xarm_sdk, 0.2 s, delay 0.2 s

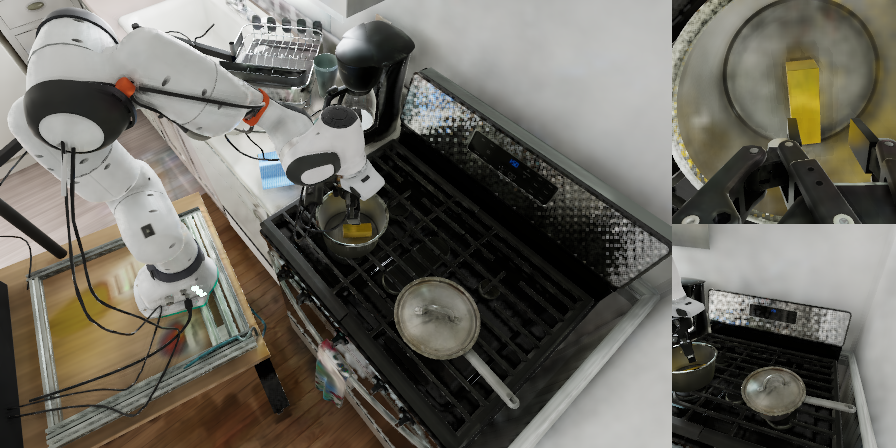R 453 -114 126, 12 -5 -99, 51 86 2, 42. Camera 132 -601 976, 26 48 -84, 88 -47 0
arm.set_servo_cartesian([453.3, -114.4, 125.5, 178.8, 7.6, 149.0])
arm.set_gripper_position(402)

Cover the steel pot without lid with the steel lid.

arm.set_servo_cartesian([446.5, -173.6, 214.5, 179.8, 7.4, 142.2])
arm.set_gripper_position(405)
